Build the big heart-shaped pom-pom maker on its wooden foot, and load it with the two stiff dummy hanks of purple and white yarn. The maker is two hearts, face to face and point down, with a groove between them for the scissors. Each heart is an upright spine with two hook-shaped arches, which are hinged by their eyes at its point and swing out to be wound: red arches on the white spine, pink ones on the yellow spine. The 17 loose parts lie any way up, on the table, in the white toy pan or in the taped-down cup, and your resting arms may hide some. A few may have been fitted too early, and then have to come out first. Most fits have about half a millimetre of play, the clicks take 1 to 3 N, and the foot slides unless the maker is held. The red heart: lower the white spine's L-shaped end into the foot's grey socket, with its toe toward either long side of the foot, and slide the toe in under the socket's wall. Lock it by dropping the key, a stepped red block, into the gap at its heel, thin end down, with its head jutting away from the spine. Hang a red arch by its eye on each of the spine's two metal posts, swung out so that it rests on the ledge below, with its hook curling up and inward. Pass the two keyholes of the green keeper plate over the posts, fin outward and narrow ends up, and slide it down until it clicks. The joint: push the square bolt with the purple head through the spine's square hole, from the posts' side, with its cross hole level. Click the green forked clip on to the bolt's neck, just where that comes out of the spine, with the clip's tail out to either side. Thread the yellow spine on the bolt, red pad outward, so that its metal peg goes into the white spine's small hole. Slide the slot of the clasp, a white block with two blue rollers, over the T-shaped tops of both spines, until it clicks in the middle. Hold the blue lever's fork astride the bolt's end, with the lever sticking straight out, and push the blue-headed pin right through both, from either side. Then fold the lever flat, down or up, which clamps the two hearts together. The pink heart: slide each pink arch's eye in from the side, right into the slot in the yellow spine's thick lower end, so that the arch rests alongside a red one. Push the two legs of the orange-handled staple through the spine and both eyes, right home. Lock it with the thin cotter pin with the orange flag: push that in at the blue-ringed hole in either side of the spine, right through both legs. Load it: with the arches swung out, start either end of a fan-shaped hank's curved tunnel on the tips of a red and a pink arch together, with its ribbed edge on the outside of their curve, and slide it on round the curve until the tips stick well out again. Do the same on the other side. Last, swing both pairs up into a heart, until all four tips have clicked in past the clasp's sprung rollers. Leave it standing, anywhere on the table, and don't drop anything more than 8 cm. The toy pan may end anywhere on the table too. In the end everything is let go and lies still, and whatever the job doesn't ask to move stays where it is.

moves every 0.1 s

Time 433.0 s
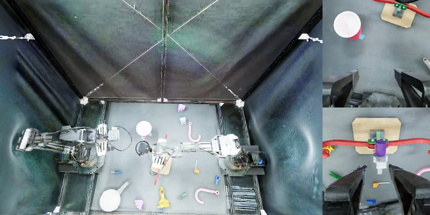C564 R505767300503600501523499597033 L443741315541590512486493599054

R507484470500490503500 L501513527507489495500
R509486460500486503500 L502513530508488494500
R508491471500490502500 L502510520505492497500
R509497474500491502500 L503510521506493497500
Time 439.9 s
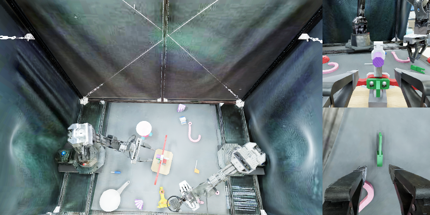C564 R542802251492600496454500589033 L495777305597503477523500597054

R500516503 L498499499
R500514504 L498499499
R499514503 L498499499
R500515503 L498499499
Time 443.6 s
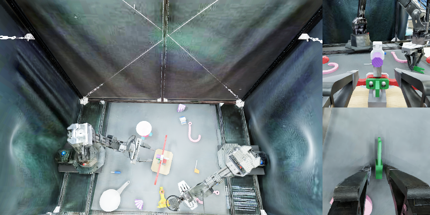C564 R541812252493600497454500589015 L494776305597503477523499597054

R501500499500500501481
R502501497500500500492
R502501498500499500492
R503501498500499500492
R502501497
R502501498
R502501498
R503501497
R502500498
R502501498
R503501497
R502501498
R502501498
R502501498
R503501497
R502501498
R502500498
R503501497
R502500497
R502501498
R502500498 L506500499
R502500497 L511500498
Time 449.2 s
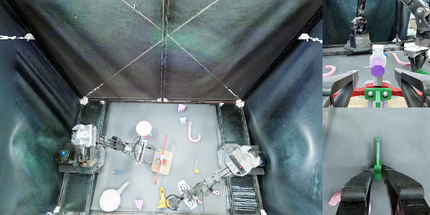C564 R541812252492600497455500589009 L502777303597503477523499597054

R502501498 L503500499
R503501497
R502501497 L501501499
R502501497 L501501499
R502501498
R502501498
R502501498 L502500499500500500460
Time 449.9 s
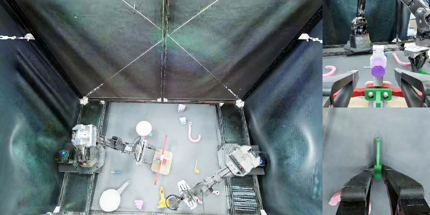C564 R541812252492600497455500589009 L502777303597503477523499597047

R503501497 L501501499500500500460
R503501497 L501501499500500500469
R503501497 L501500500500500500488
R503501497 L501500499500501500490
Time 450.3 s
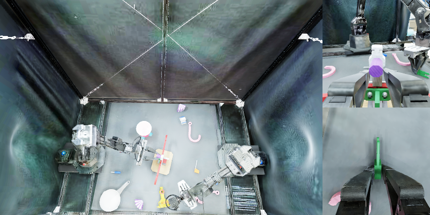C564 R541812252492600497455500589009 L503777303597503477523499597020

R503501497 L500501500500500500490
R503501497 L501500501500500500491
R503501497
R502501498
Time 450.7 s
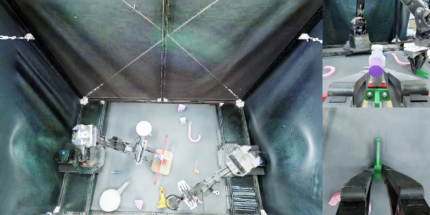C564 R541812252492600497455500589009 L503777303597503476524499597020

R502501498
R503501497
R502501498
R502501498
R503501497
R503501497
R502500497
R502500497
R503501497
R502501498
R502501498
R503501497 L501502501
R502501498 L502503500
R502501498 L502503499
R503501497 L502502499
R502500497 L501503500
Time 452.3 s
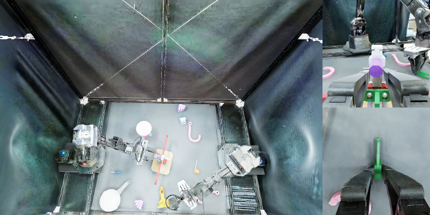C564 R541812252492600497455500589009 L503777302597502476524499597020

R502501498 L500503500
R502501497 L500503500
R502500497 L500502499
R503501497 L500503499
R502501497 L500503499
R502501498 L500503500
R503501497 L500503499
R502500498 L500502500
R502501498 L500503499
R503501497 L500503499
R502501498 L499503500
R502501498 L500502500
R502501498 L499504499
R502501498 L500502500
R503501497 L500502499
R502485497 L499503499
R502470498 L500503499
R498453496 L500502500
R491441495498499503492 L500503500
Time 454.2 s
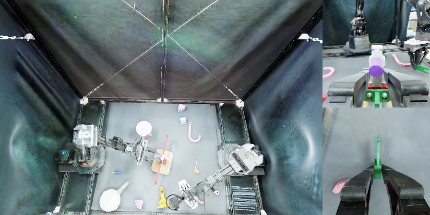C564 R542804253495600498454499589009 L503777303597502476524499597020

R484437502499495503492 L500502500
R479435509499492502492 L500502500
R474439522500490502492 L500502499
R472442529500488502492 L500503499
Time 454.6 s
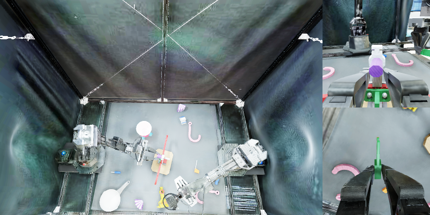C564 R536787257495600499446498584009 L503777302597502476524499597020

R473448536501486502492 L499503500
R475451540501485502492 L500503500
R479459539500486502492 L500502499
R482465536500488502492 L500503499
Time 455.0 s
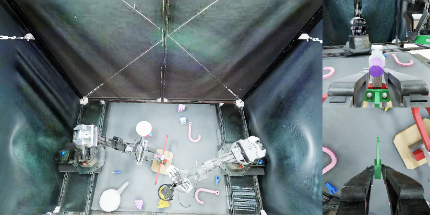C564 R527773273497600501429497570009 L503777302597502476524499597020

R485469532500488502492 L499503499
R487473533500488502492 L500502500
R488478534500488501492 L499504500
R489480536500488501492 L499503499
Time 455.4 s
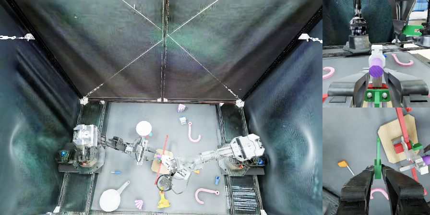C564 R523766286497600501419497558009 L503777302597502476524499597020

R490484537500487501492 L500502499
R492489538500487500492 L500503499
R492492538500487500492 L499503500
R493498538499488500492 L500503500
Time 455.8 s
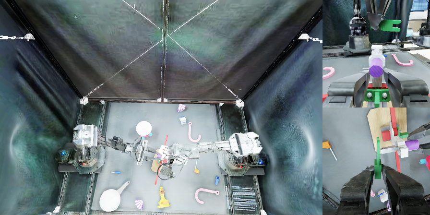C564 R520764301499600502410498543009 L503777302597502476524499597020

R495503537499488500492 L500503499
R496506537500488500492 L500502499
R499514529500490500492 L499503500
R501520520500493500492 L500503500
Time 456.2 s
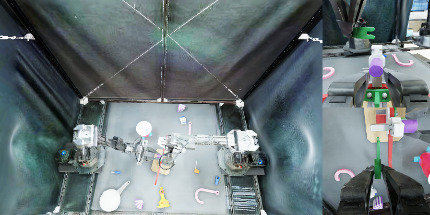C564 R520768314499600502405499530009 L503777302597502476524499597020

R502522513500495500492 L499503500
R502519509499495500492 L500502499
R502514507499496500492 L500502500
R498510502 L500502499
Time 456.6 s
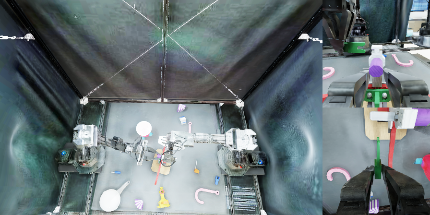C564 R520775318500600501403499525009 L503777302597502476524499597019

R494506497 L500503500
R493505494 L500502499
R492502493 L500502500
R490500493 L500502500
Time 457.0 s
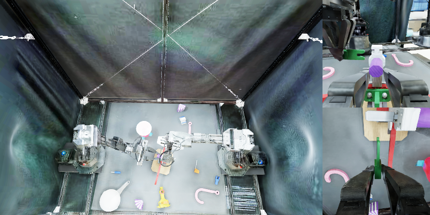C564 R519778318501600501403501525009 L503777302597502476524499597019

R489500492 L499503500
R489499491 L500503499
R492497491 L499503499
R494496492 L499503500
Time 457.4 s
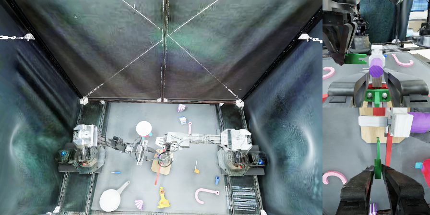C564 R517779318501600501403501524009 L503777302597502476524499597019

R496495493 L500503500
R496494493 L500502500
R496494493 L500502500
R496494493 L500502500
R496495493 L500502500
R496494493 L499503500
R496494494 L499503499
R496494493 L500502499
R497495495 L499503499
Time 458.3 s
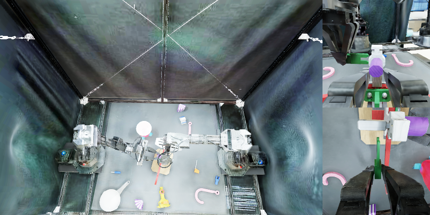C564 R516779316501600501403500524009 L503777302597502476524499597019

R498496497 L499504500
R499497499 L500503500
R499497500 L500503499
L499503499
L499503500
L499503500
R500498499 L499503500
L499503499
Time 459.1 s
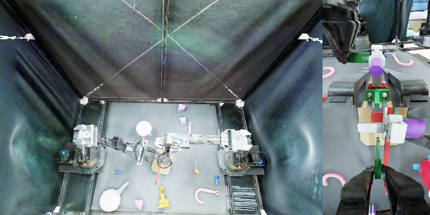C564 R516778316500600501403500524009 L503777302597502476524499597019

L500503499
L500503500
R500501500502501500492 L500502500
R499502501504501500492 L499503500
R499503500506501499492 L499503500
R499504500506501499492 L500502500
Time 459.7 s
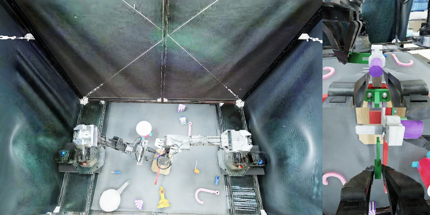C564 R515778316499600505403498526009 L503777302597502476524499597019

R499504501504500499492 L500502499
R500504501 L500502499
R500504502 L499503499
R500504502
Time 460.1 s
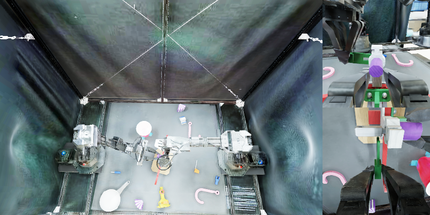C564 R515778316499600508403497525009 L503777302597502476524499597019

R500504501 L500502501
R500504502 L499503499
R501504501 L500502500
R500504501 L499503500
R500504501 L499502500
R500504501 L500502500
R500504501 L500502500
R501504502 L499503499
R501504501 L499503499
R501504502 L500502500
R500504501 L499503500
R501504501 L500502500
R501506502 L500502500
R501508503501501499492 L499503500
R501508503 L500502500
R502508502 L500502499
R503508502 L499503499
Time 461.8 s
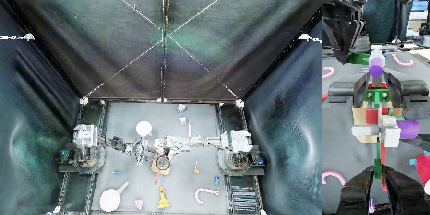C564 R514778316498600509404496526009 L503777302597502476524499597019

R503508501 L500502500
R503508501 L499503500
R503506501 L499503500
R503505501 L500501499
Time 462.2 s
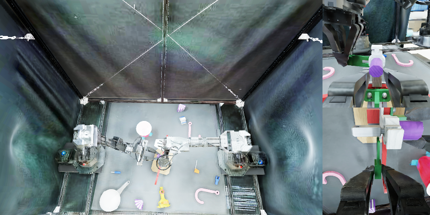C564 R515779316499600509404497526009 L503777302597502476524499597019

R502502500 L499503500
L499502499
L500502500
L499503500
L500502500
L500502500
R500500501499499499492 L500503500
R500499501
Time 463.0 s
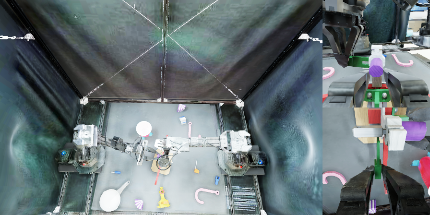C564 R515780316500600509404498526009 L504777302597502476524499597019

L499503500
R498497501 L500502500
R498496501
R497496501 L499502499
R497497501 L499503500
R497497501 L499503500
R497496501 L499503500
R497497501 L500502500
R497496501 L499502500
R497496501 L499502500
R497496501 L499502499
R497496501 L499502499
R497497501 L499503500
R497496502 L499503500
R497496502 L500502500
R497496501 L499503500
R497496501 L499502500
R497497501
R497496501 L499503500
R496495503497499501492 L499503500
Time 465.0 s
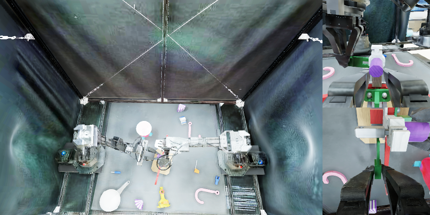C564 R516780316502600508403500526009 L504777302597502476524499597019

R495493504495498502492 L499503500
R496493505497499502492 L500502500
R497495504 L500503500
R497495501 L499503499
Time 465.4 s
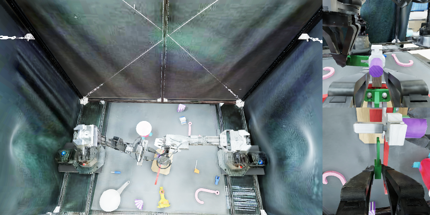C564 R516780317501600505403500525009 L504777302597502476524499597019

R497495500
R497495501
R497496501 L499503500
R497496501 L499503500
R499497501 L499502500
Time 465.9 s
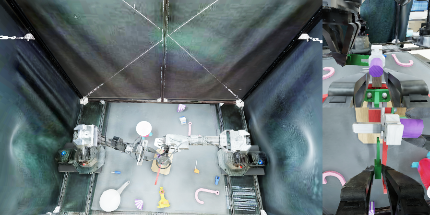C564 R515779317500600505403499524009 L504777302597502476524499597019

R499497501
R499498501
R499498501 L499502500
R499498501
R499498501 L499502500
hold
R499498501 L499502500
R499498500
hold
hold
L500502500
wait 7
R502500499498500501492
R503500497496501502492
R503500498497501502492
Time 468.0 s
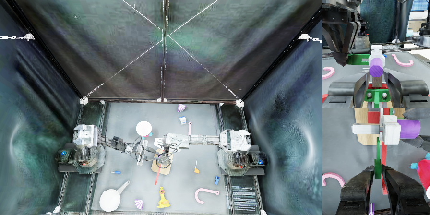C564 R515779316499600502403499525009 L504777302597502476524499597019

R503499499
R503499500
R503499500
R503499500
R503500500 L499502500
R503499500
R503499500
R503499500
R503499499 L499502499
R503499500 L499502500
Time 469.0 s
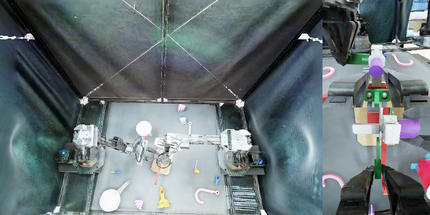C564 R515779316498600501403498525009 L504777302597502476524499597019

R503500500
hold
hold
hold
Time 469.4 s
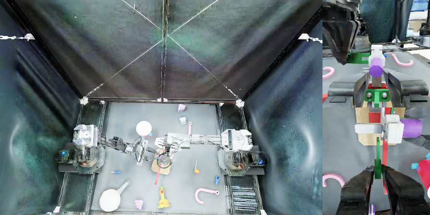C564 R515778316498600501403498525009 L504777302597502476524499597019

L499502499
hold
R497501499499500500492
R494502498498499501492
R493501498
R493501498
R494501498
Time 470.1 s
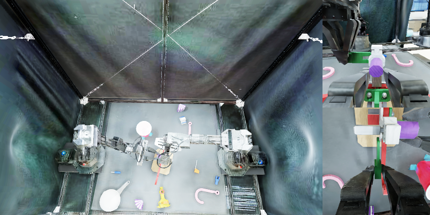C564 R515778316497600500403497524009 L504777302597502476524499597019

R496503499
R496503498
R496503499
R496503499
R496503498
R497503498
R497503498
R497503498 L500501499
R496503498
R497503498
R497503499
R497503499
R496503497
R496503495499500501492 L499502500
R496503495
